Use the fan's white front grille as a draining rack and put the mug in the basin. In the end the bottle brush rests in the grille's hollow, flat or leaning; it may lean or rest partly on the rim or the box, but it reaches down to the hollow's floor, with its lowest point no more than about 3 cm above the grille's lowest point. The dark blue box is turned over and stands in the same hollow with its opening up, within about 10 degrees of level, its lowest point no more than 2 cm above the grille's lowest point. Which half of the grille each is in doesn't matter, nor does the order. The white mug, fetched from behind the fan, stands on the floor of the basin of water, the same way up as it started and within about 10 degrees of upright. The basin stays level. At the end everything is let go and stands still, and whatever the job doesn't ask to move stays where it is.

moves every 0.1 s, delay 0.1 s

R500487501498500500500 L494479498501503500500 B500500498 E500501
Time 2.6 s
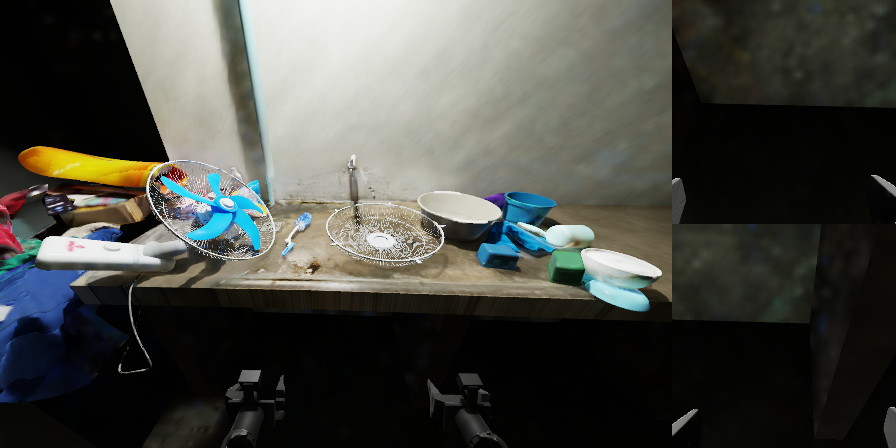C529 R574665325501540592600500499089e568649167 L452661325500538593600502500089e455649166 E500529

R498474501496500500500 L489456498502507499500
R499462503497500500500 L483441497504509500500
R499460504497500500500 L482443497504509501500
R499464503496500500500e510507518 L487446496503509500500
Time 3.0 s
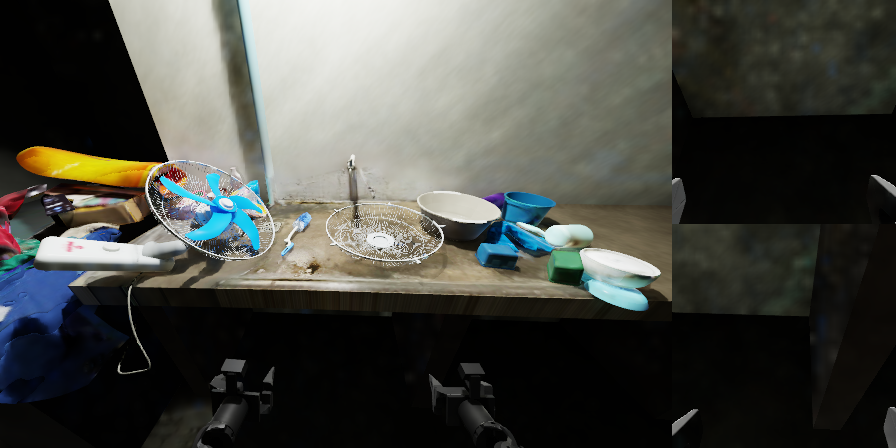C529 R574655325501546589600500499089e569651170 L446643324510535593599501489089e447648167 E500529

R498464503496500501500e511508520 L487446496503509499500
R499464504497499500500 L486444497503509500500
R498463504497499500500 L486444497503509500500
R498463503496500500500 L486442499504509500500
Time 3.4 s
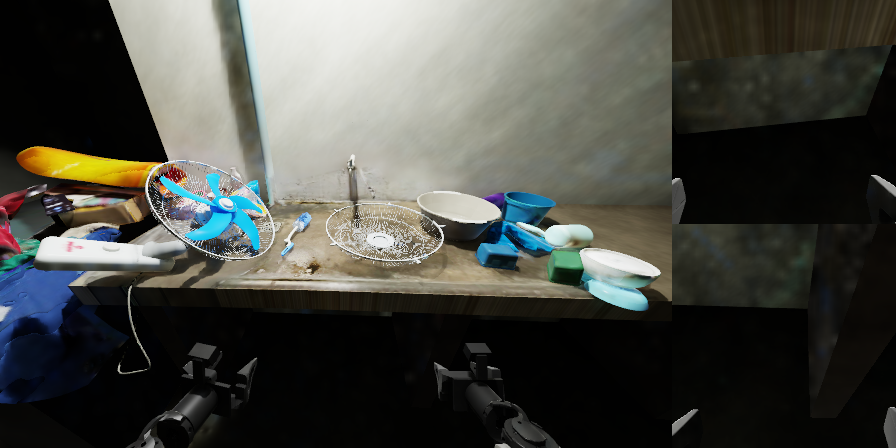C529 R574640326501551586600502498089e578653178 L440621321523534591597499476089e432646172 E500529

R500463503495499498500e634484544 L485443498504509500500e453493521
R500461501493499498500e640475555 L483446498504509500500e449489521
R499455500491498498500e641467569 L481447498503510501500
R499447500490498497500e633464580 L478447499503509501500
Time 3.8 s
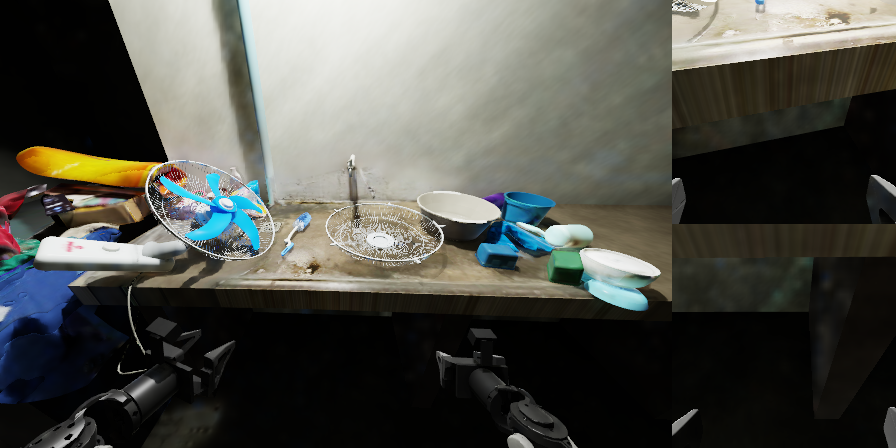C529 R574634327501552586600503497089e594652186 L433603319533531589594499466089e418643178 E500529

R500442500488498497500e616454574 L479447500504509500500
R501440500490496497500e599445566 L476450500503507503500e450449501
R501449499488498495500e575443550 L484468501502503503500e462442484
R502452500492496496500e559443541 L483466499501504506500e461434482
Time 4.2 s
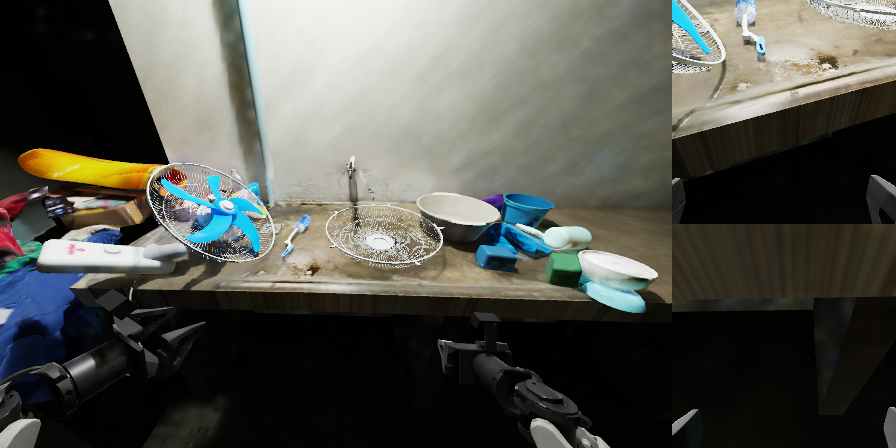C529 R574621328499557582600504498089e615643198 L425587319541527587590503457089e403633181 E500529

R500467500491499495500e535451524 L489477498499504504500
R501470505496498497500e520458517 L480466499501503505500
R497480503496499499500 L489475500501503503500
R498489501495501499500 L493482500e494455486
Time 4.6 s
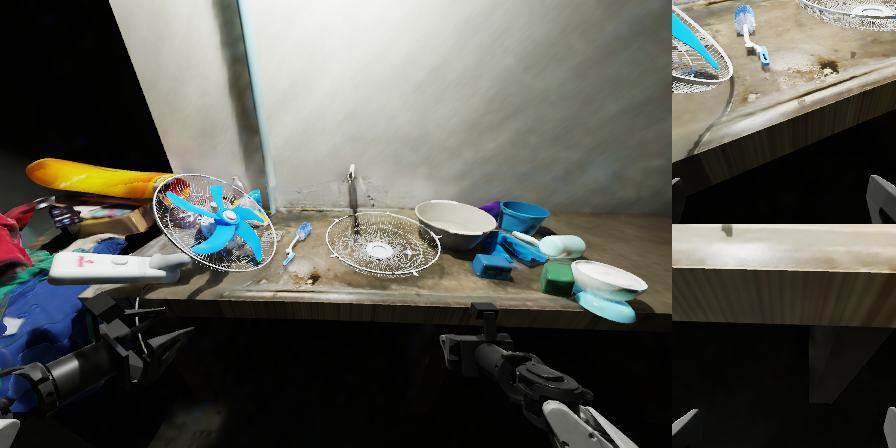C529 R570622329500562579600501500089e619639205 L415588318542528586588509454089e390624175 E500529

R498483503497500499500 L488477500500502502500e487449488
R497484502496500500500 L489478498500503502500
R497478505497499500500 L477465501502503505500
R498482504496500499500 L487475500501503503500
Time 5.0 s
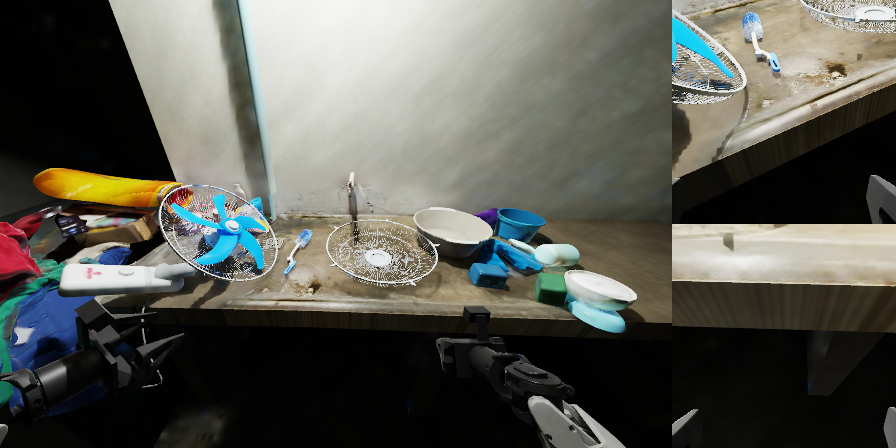C529 R576626332501565576600500499089e624639207 L416591319545530584586512450089e392618174 E500529

R499477508497499500500 L479466500502503504500
R498483504496500500500 L487476500501502503500
R498480507496500499500 L481473500501502503500e500468501
R497479508497499500500 L480470500501503504500e499469504
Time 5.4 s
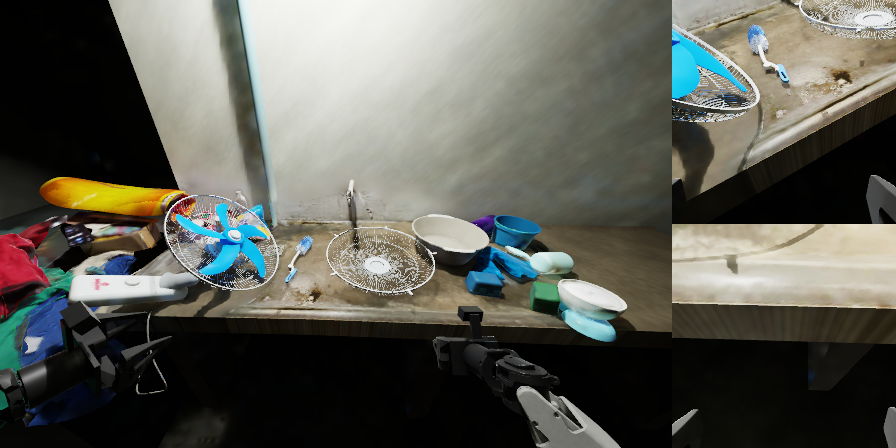C528 R575632333500567574600500499089e625640208 L410594316546531583584515448089e391617170 E500529

R497483506496500500500 L484475501501501502500
R499481506496500499500 L483472502502501503500
R498480509495500499500 L483469500502504503500
R497478512497499500500 L475465500502504504500e495466506
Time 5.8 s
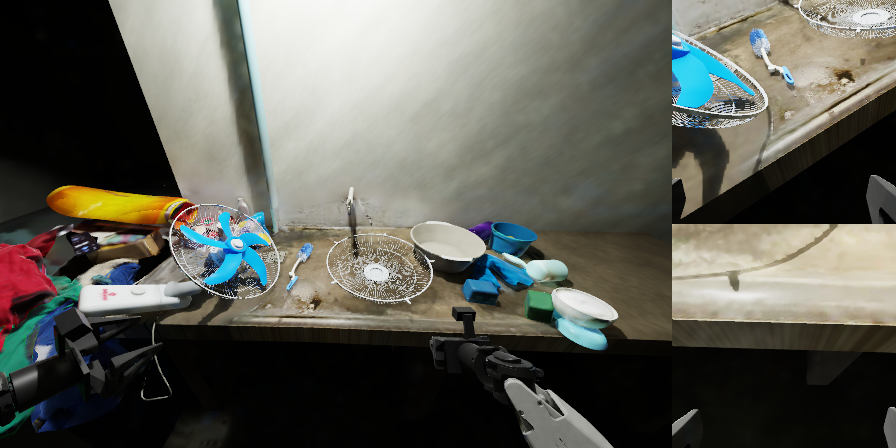C529 R575635338499571571600501500089e625638212 L403594317548532581581520444089e392614172 E500529

R499481509496500499500 L481474501501502503500e501471504
R498483508495500499500 L485475501502502503500
R497482509495500499500 L483469500502503503500
R498479513497499500500 L475463500502503504500
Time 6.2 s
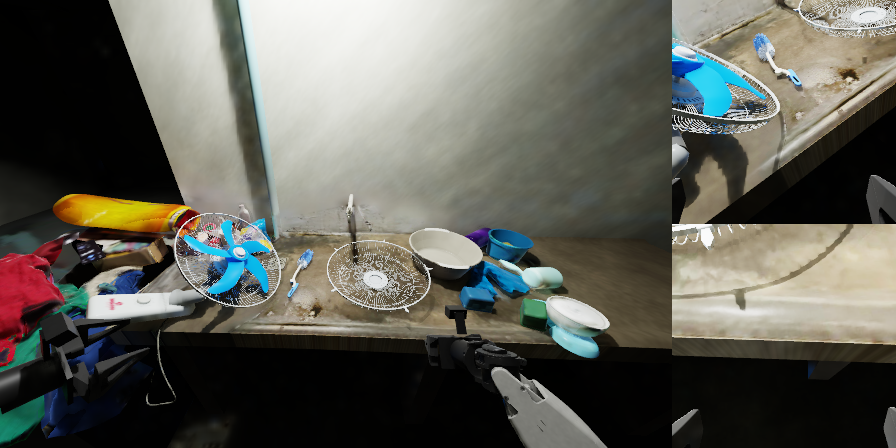C529 R574643341500574568600501499089e624640215 L395598318551533580577524441089e388616174 E500529

R498481509496500499500 L482473501502501503500
R499482509496501499500 L485475501501502504500e501471506
R497482511495500499500 L483472500501504504500e499470508
R497480515494500499500 L473465500502503504500
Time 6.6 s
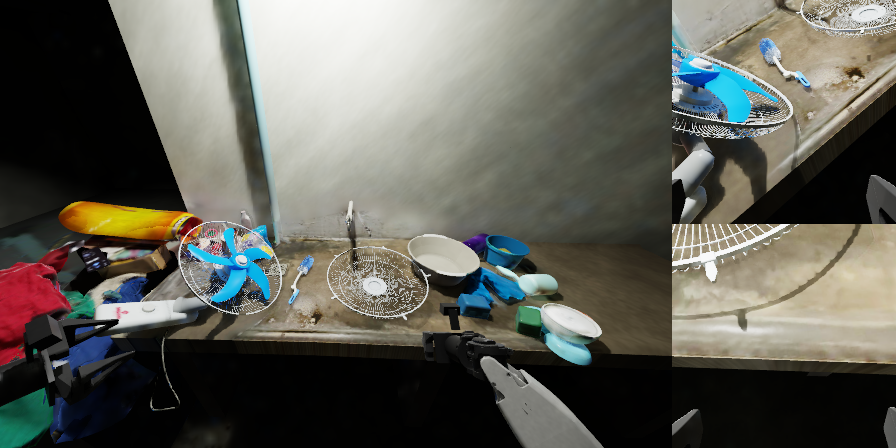C529 R573648345500576564600501500089e624640221 L388601317552535578574528438089e386614174 E500529

R498475517495500499500 L473460502503503504500
R500475517497500500500 L476461501502504505500
R500482510496501499500 L485473502502502503500
R497484509495501499500 L484473501502502503500
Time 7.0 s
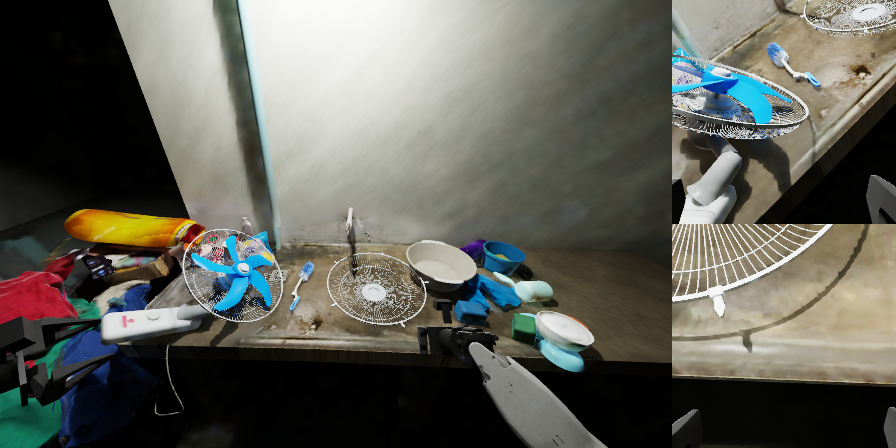C529 R572655349501579562600500498089e621643224 L377604315553536577569534436089e381617175 E500529

R496483510495500499500 L483472500501503503500
R496486508496500499500 L484477500501502503500
R499483509497500499500 L487476502502502503500e498478508
R498486507e500474510 L489477501501502502500e500480508
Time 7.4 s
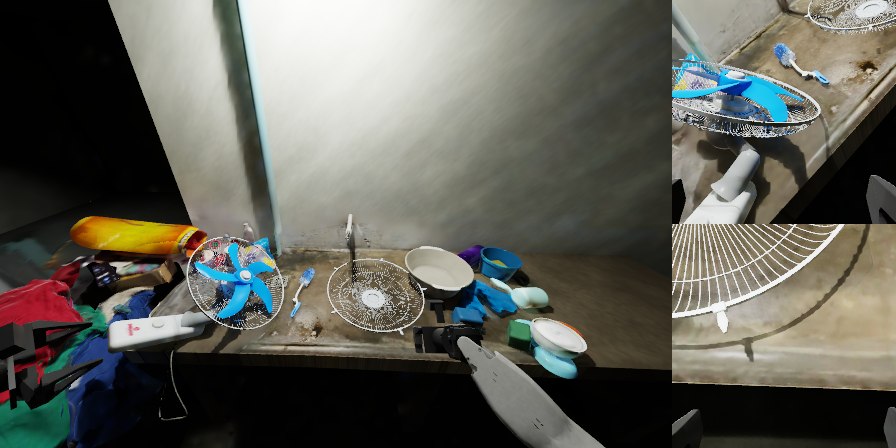C529 R574657354501581559600500498089e622640229 L375603317554537575566536434089e382613178 E500529

R498489507497500500500 L488480501501502502500
R498490505 L490481501
R498492504 L492484501502501502500
R498494502e500487505 L493486501e498488503
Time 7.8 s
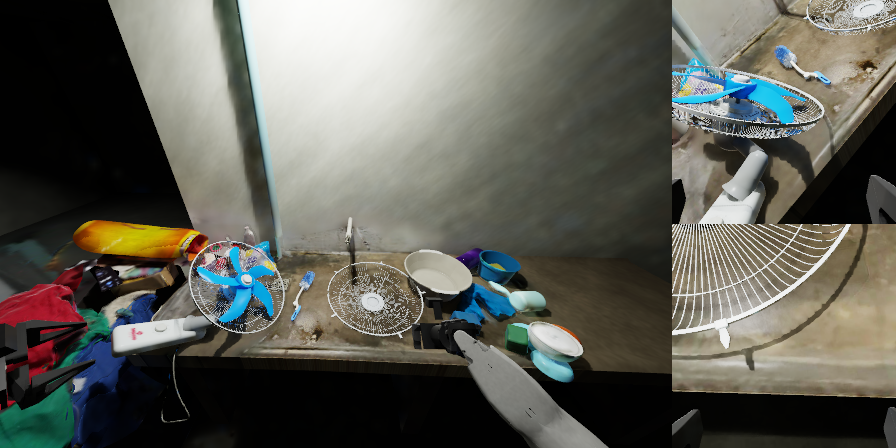C528 R573658359501582557600500497089e620639234 L370602320555538575564538433089e380611182 E500529

R497495502498499500500e502492505 L495488501501501501500
R497496502 L494489500501502501500
R498496502 L494489500
R500494502e501487504 L495489500501501501500e499490503
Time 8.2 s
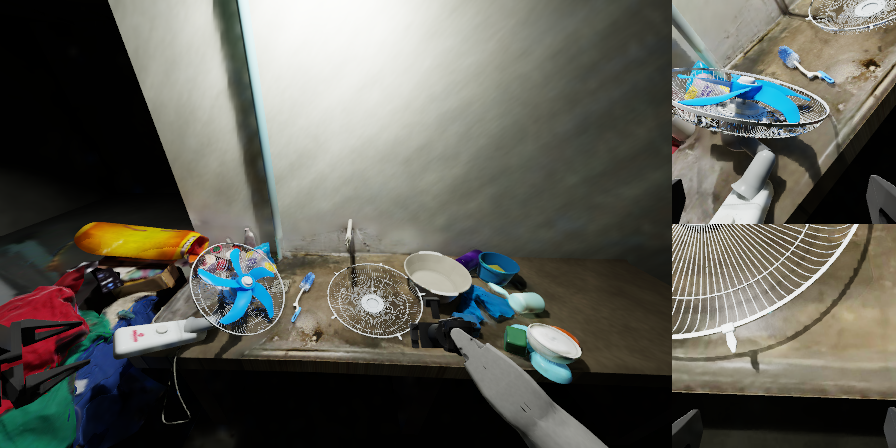C529 R573663357500583556600500498089e621642234 L368606315555538575564539433089e380615179 E500529

R499496501e502491504 L498491501
R498498500 L499493501
L499495501
L500496501
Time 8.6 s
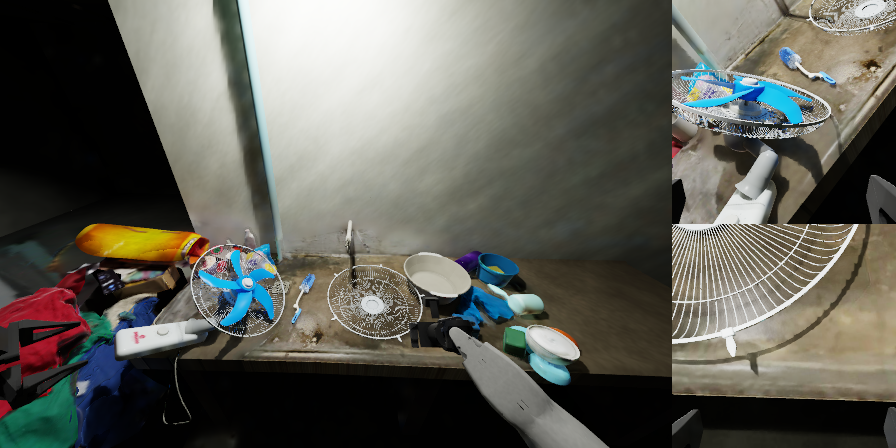C529 R570663364501583556600500497089e617641239 L364606324556538574562539433089e375614187 E500529

L499496501
L499497500
L500498500
hold
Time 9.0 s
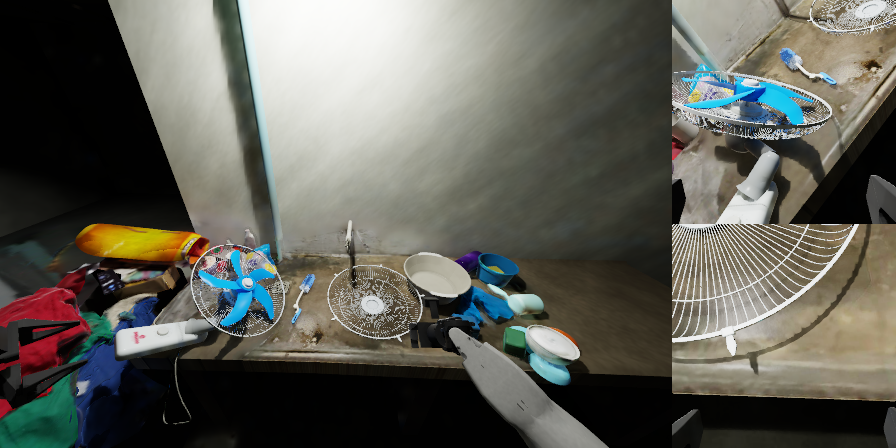C529 R569664363501583556600500498089e617641239 L364606324556538574562540432089e375614189 E500529

hold
L500498500
L500498500
L500498500
L500498500
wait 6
R500498500
hold
hold
hold
hold
hold
B505502496
B510503492
B514504489
B518505487
B519506486
B519506486
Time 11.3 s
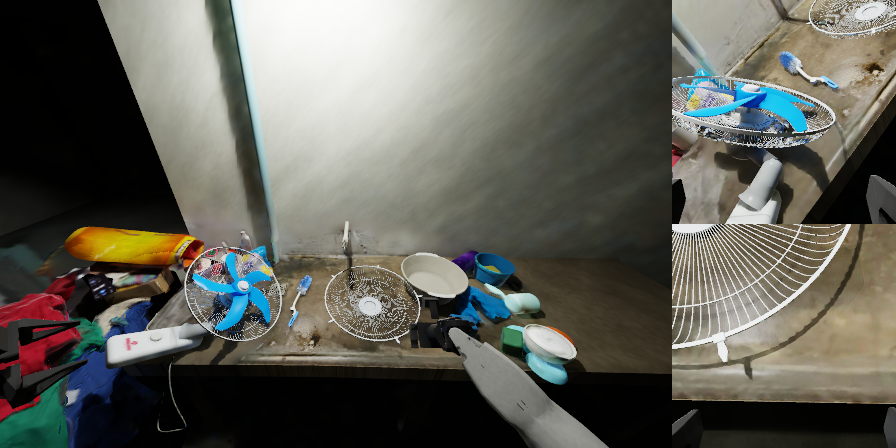C528 R572661360500583556600500499089e622639237 L368603318555538574563540433089e380612182 E500529

B519506487
B519506487
B519506487
B519506487
